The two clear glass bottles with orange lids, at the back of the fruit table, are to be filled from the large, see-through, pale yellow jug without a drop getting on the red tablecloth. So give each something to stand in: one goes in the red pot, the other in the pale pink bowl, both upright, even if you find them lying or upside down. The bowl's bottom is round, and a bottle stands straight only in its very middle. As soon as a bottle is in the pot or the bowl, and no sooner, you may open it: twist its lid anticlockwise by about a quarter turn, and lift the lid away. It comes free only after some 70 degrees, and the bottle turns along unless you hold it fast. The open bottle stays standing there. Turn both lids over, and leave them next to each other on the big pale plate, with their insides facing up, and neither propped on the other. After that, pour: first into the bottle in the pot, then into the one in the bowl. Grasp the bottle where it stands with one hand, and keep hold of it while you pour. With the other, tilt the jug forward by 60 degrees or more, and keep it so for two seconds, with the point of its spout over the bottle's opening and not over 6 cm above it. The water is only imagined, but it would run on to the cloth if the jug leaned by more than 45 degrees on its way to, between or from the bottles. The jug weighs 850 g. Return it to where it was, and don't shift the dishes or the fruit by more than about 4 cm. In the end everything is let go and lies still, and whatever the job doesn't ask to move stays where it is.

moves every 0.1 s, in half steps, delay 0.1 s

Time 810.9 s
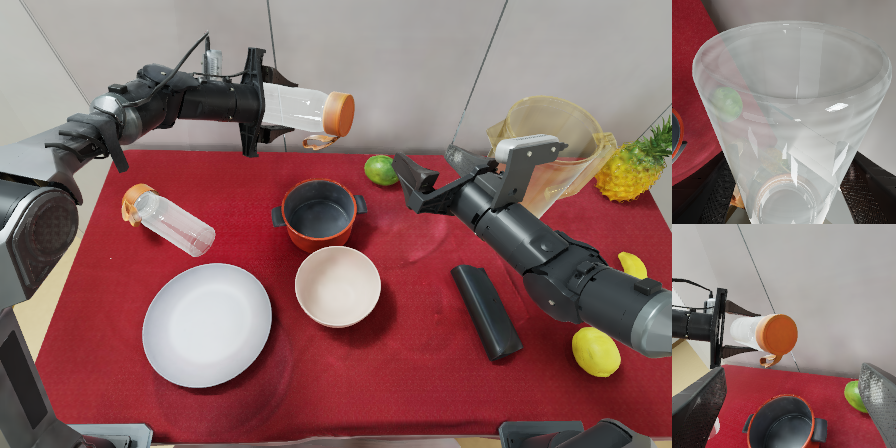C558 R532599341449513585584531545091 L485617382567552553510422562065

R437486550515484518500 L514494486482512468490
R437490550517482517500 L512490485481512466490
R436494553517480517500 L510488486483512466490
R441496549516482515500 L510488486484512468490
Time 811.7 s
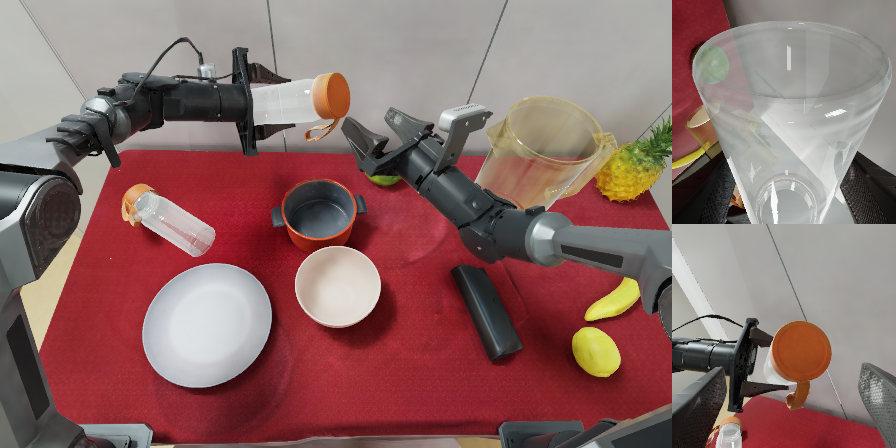C558 R514599358436492576569537562091 L484615382580539545491433573065

R478502521509492507500 L510488486493510479490
R484500514508494504500 L512490485495510485490
R487500511508494504500 L511492483495512487490
R489500510508494504500 L511494483496512489490
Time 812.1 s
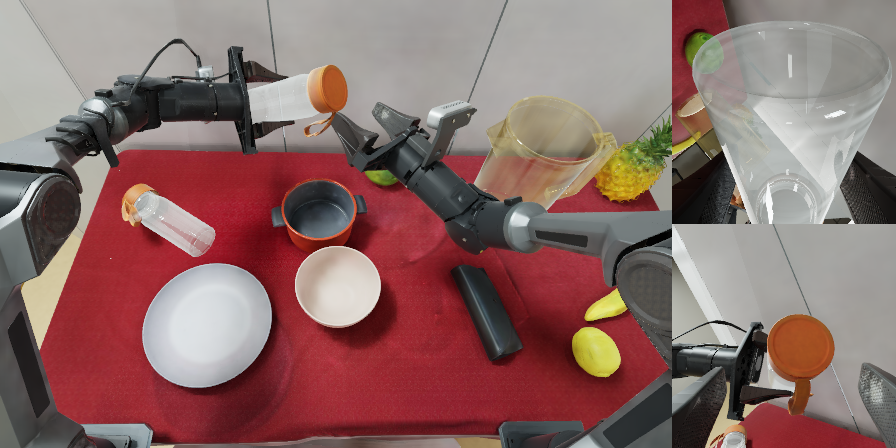C558 R511600361433487573565537566091 L484614383582535545487435575065

R488502513506494504500 L511492483497512486490
R488504513506494504500 L510490486497510486490
R486504514506494504500 L510490486497510486490
R490502508505496502500 L512492485498510488490
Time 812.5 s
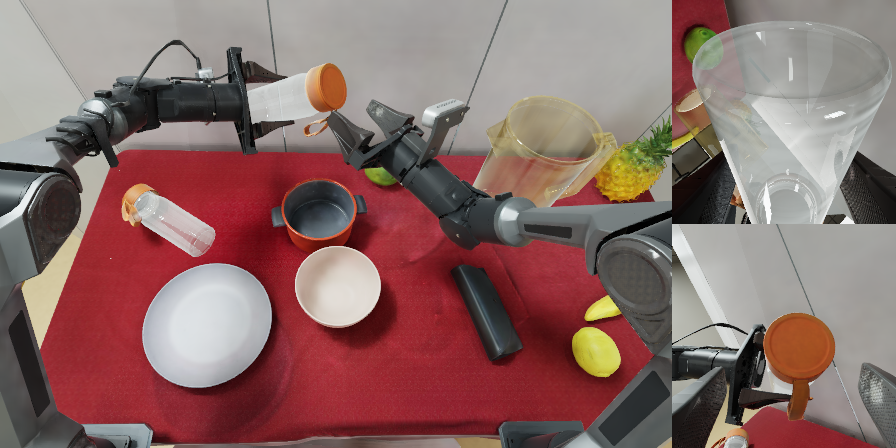C558 R509601363432484572563537568091 L484614383583534544485437576065

R495500504 L511494483498512490490
L511494483499512492490
L511494483499512492490
L510494486500510494490
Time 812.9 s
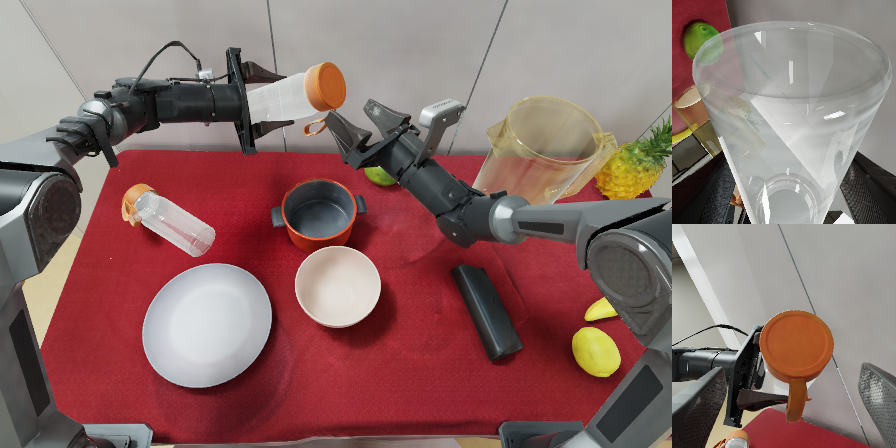C558 R508601364432483571562537569091 L484614382585532542485438577065

L507494491501506496490
L505496496
hold
hold
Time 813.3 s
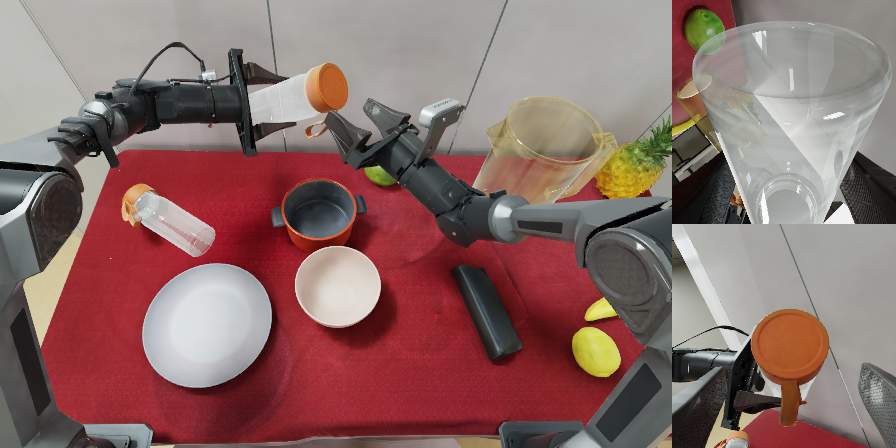C558 R508601364431482570562537570091 L485613381587530540486438577065

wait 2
R491496510
R483494519
R473490527500500500500
R469494531
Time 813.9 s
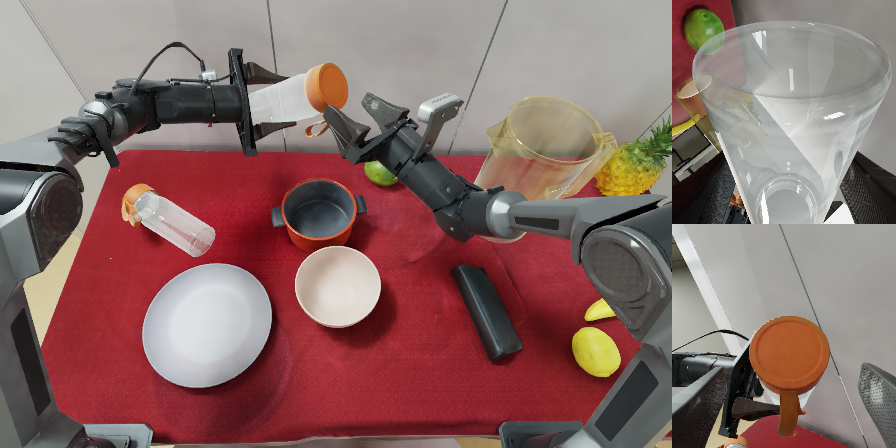C558 R507600366431480570561535570091 L485613381587530540486438577065

R471500521
R476502517496500499500
R480502516
R481500518
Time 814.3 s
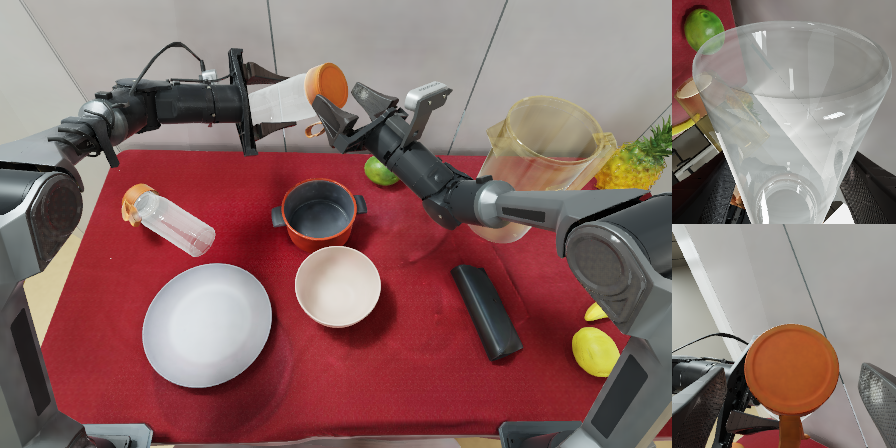C558 R503599370431480569561534571091 L485613381587530540486438577065

R482500515496500501500
R484500514
R486500514
R485502512
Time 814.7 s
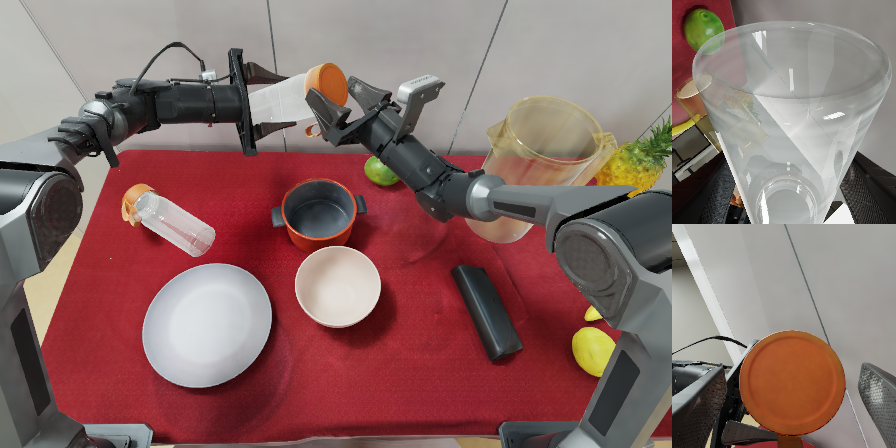C558 R501598372430479569561534572091 L485613381587530540486438577065

R488502509
R489504506
R493504505
R494504502
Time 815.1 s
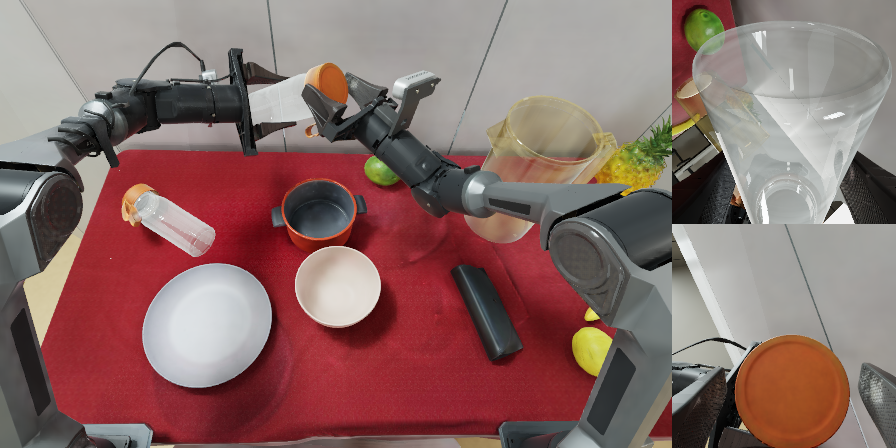C558 R499597374430480569561534572091 L485613381587530540486438577065

R496504501496502501462
R496504501496502501462
R496504501496500501475
R498504501496500501485
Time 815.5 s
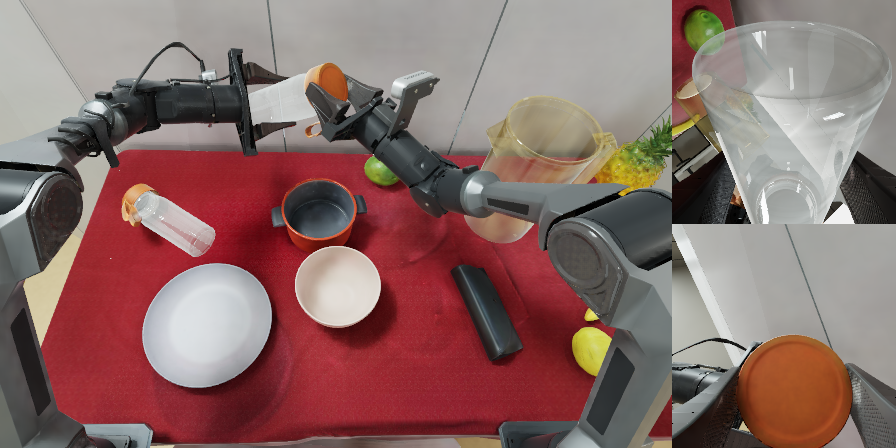C558 R499598374430480569561534572068 L485613381587530540486438577065

R498504501496500501485
R498504501498500501485
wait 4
L500498500500500500530
L500498500500500500530
L500500500500500500520
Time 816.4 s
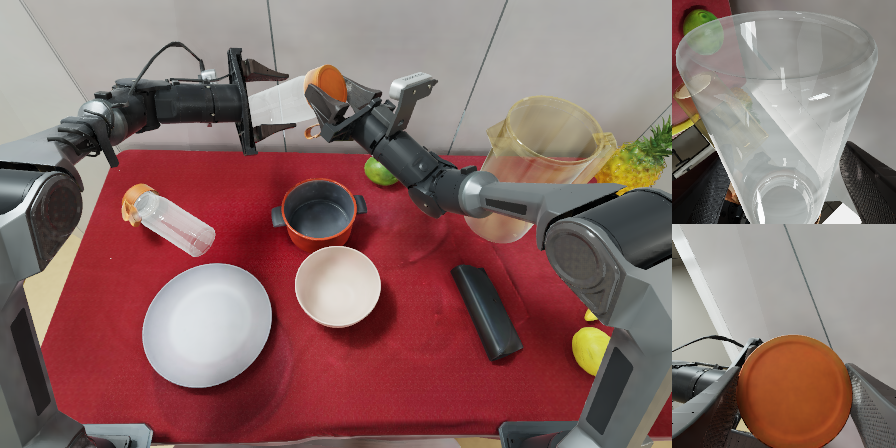C558 R499600374431482570562536570068 L485613381587529540485438577081

R502476495506500504490 L499504498
R502472495508500504490 L499504498
R502474495508500504490 L497504499
R502474495508498504490 L499504498
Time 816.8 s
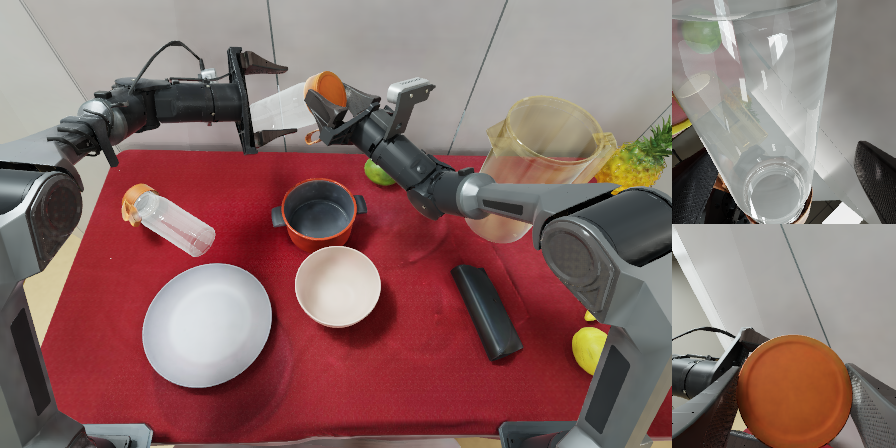C558 R499602375431484570562537569068 L485613381587529540485438577093

R502476495505498502490 L499504498
R501478496 L500506500
R501482497 L487504494
R502488499 L474500488
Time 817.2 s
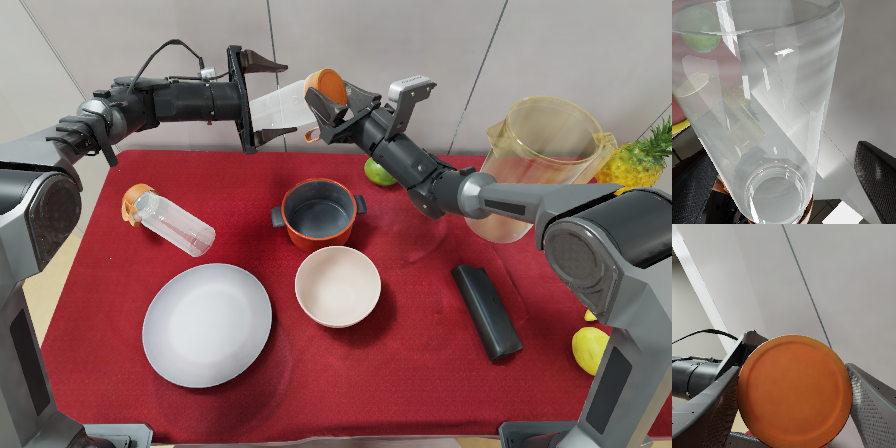C558 R499600374431483570562536570068 L485612381587529540485438577093

R497494497502504493490 L459496481
R495496493500508483490 L449494478
R495500491496514472490 L444494475
R495506491493518464490 L446496473
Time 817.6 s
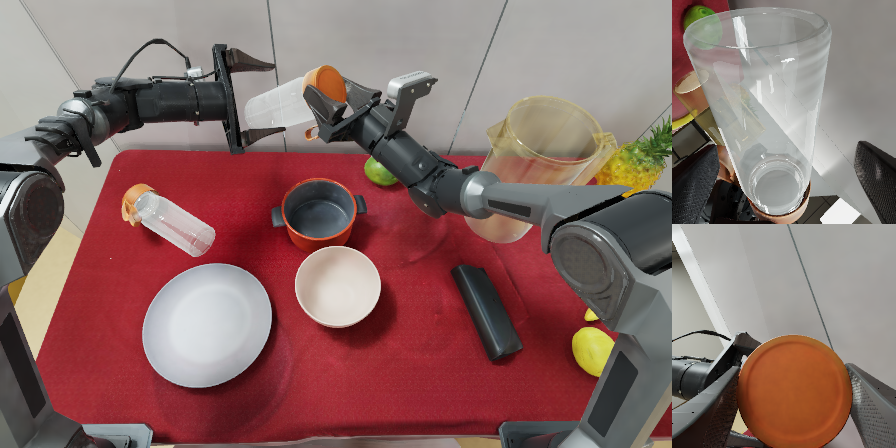C558 R498598373431484570564532570068 L479609378587528541484438577093

R500516494489520459490 L455500476
R504524492486518456490 L467504480
R509526495484518455490 L483508487
R513526495482516456490 L493512492
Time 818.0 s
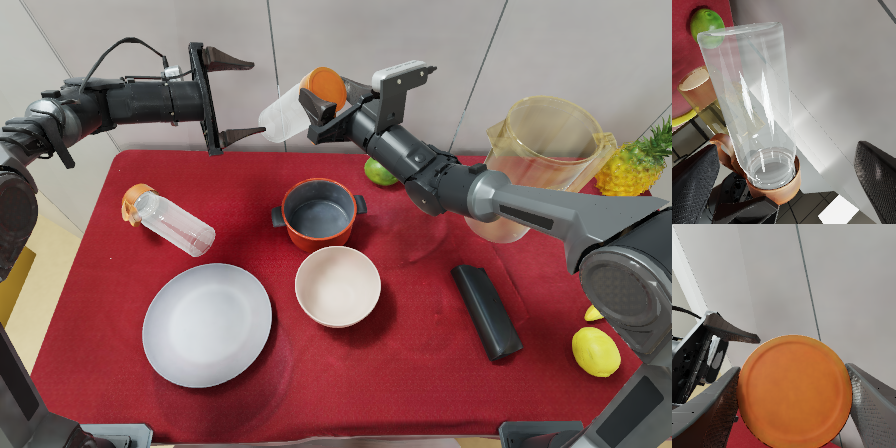C558 R498598371436501577575520563068 L472607376587527541484438576093

R512524493480514456490 L496512495
R514518493479510459490 L496514495
R510516488477504459490 L496514495
R509518484475500460490 L496514495
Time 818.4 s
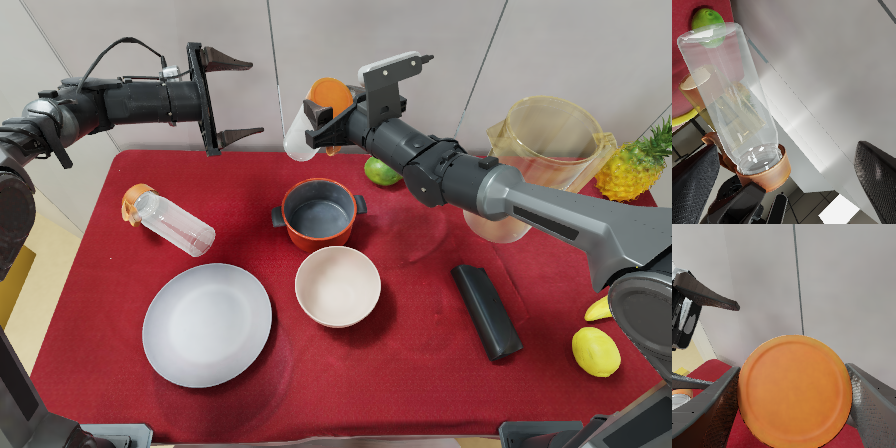C558 R500601369444524579582508556068 L472607375587528541484438576093

R503520478473494461490 L497510497
R498522471471490462490 L497508499
R490524465473482465490 L499504498
R484524461473478473490
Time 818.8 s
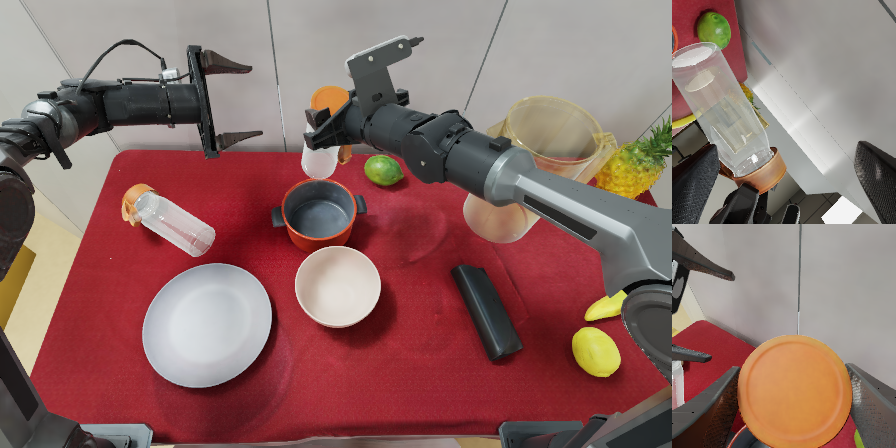C558 R501603366449545573582499557068 L472608375587529540485438577093

R485520469481480482490
R484518474484482486490
R485520476485482488490
R486522478485482488490
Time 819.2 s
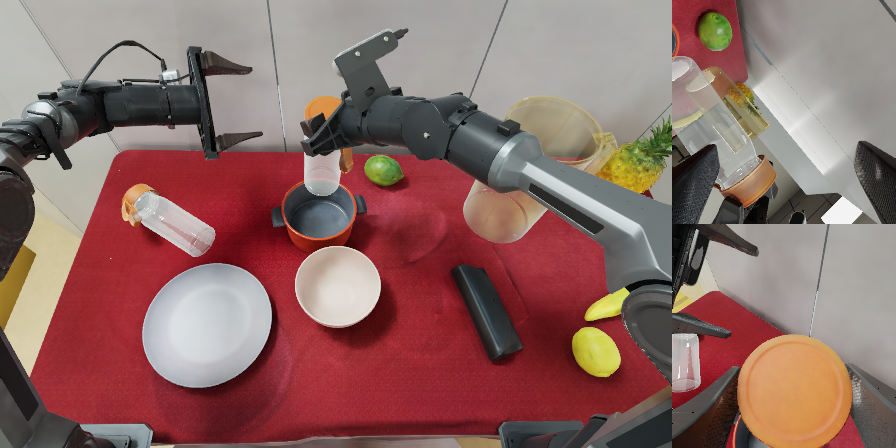C558 R499603362446555564576498565068 L472608375587529540485438577093

R486526479485484488490
R488530483488486490490
R488532483488486490490
R486532484486484490490
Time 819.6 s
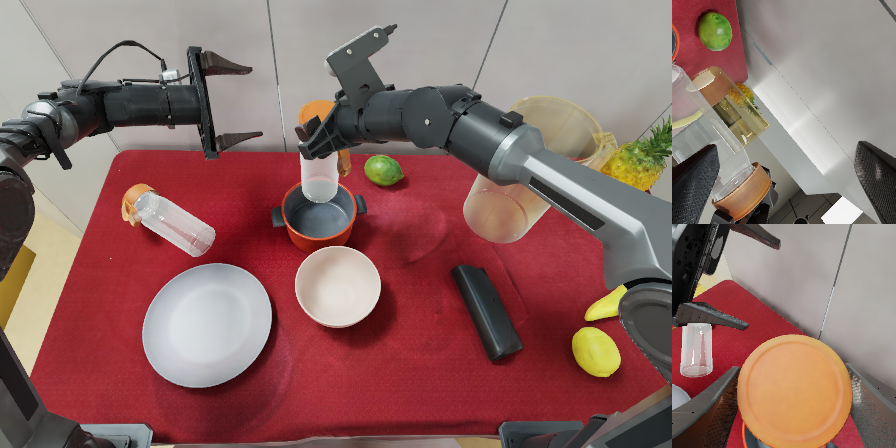C558 R497603359444559558571498571068 L472608375587529540485438577093

R489530487488488491490
R494526489489492493490
R497524492492496495490
R498524494492496495490
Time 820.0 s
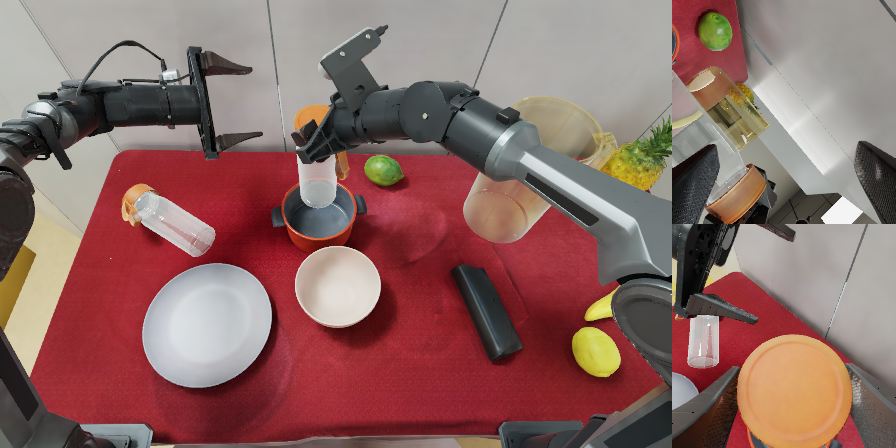C558 R495604358442561554568498574068 L472608375587529540485438577093

R498524494492496496490
R499524496492496496490
R499522496492496496490
R501514497495498498490
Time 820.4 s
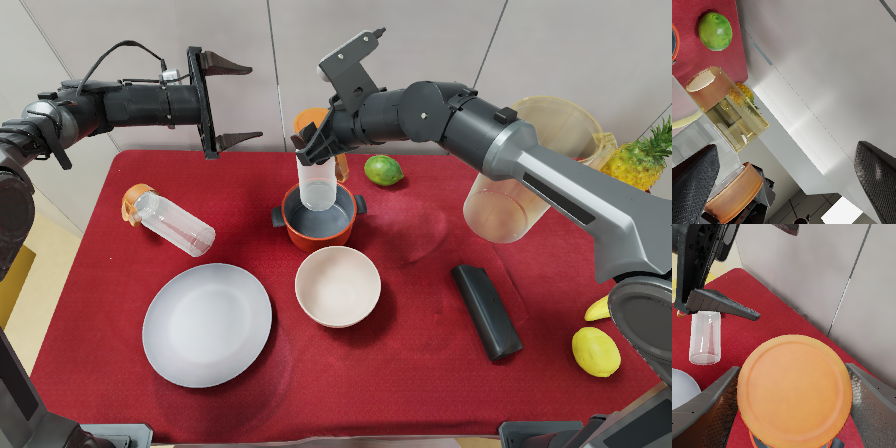C558 R495605357442562553567499575068 L472608375587529540485438577093

R499506498
hold
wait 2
R500516500
R498532501
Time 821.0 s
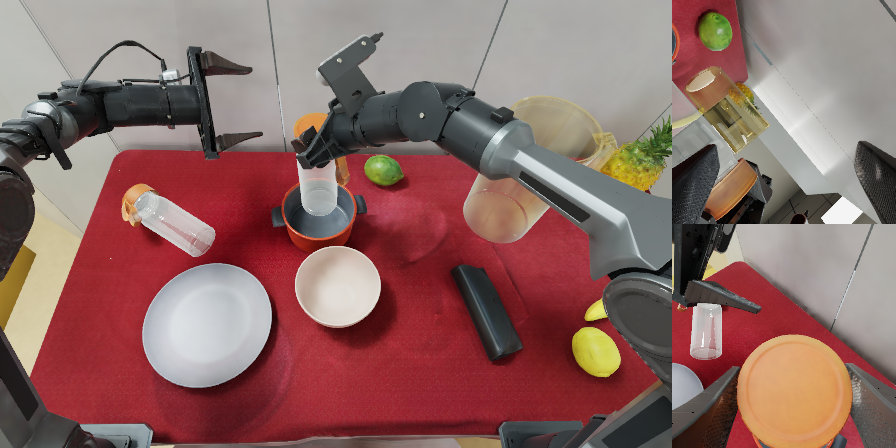C558 R495607357442564551566500575068 L472608375587529540485438577093

R499554503503500503490 L508510497502500510500
R501570504 L516520496505502519500
R504574505 L519532495509502531500
R504572505503502501490 L525538493514502538500
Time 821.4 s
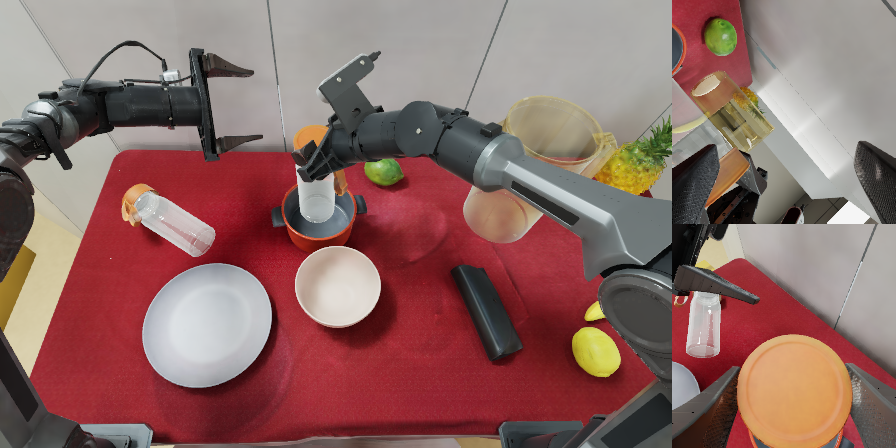C558 R495615357441562551565500576068 L472610374586533539489437577093

R506564504 L521540494516502543500
R506556504504504501490 L516542496518502544500
R505548502 L506540500521500546500
R504542501 L501538502521500546500
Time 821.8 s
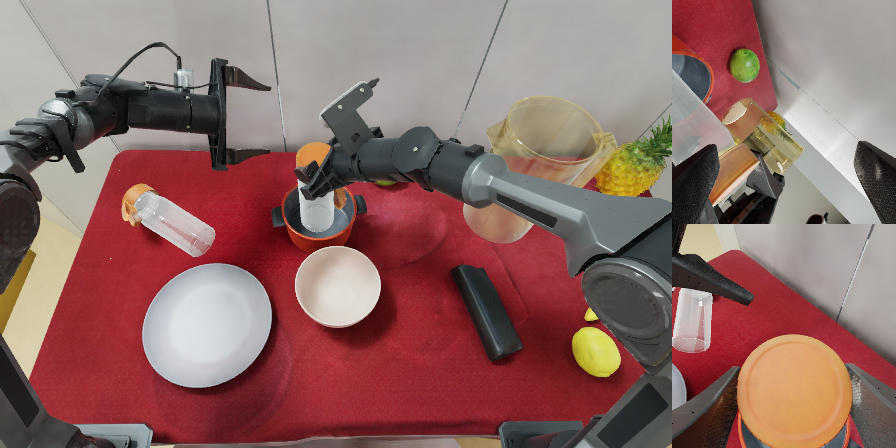C558 R495624358441561553566499575068 L476616372578548540507430571093

R503536497 L493534505523500545500
R502532495 L490532508523500545500
R502526495 L483528511525500544500
R502520493 L479526512525500546500
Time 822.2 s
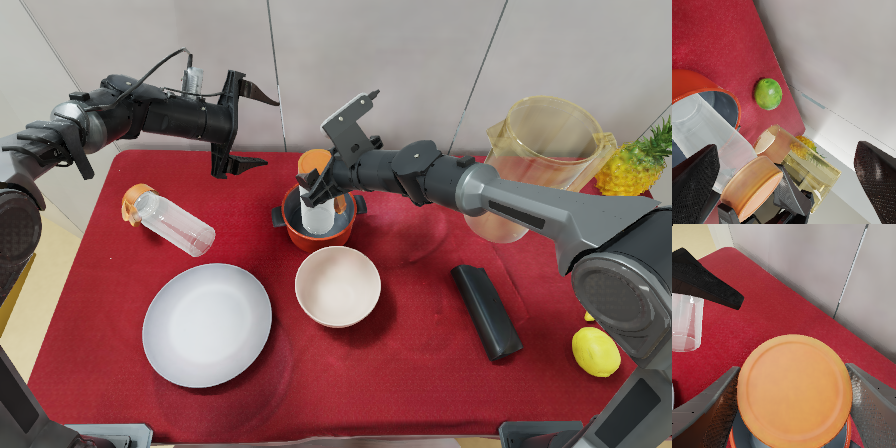C558 R495629358442560555567498574068 L476622371566561544525427564093

R502516493 L473522514527500546500
R499514492 L471518515528500543500
R498512490 L468514518528500543500
R498514488496496499490 L464510519530500542500
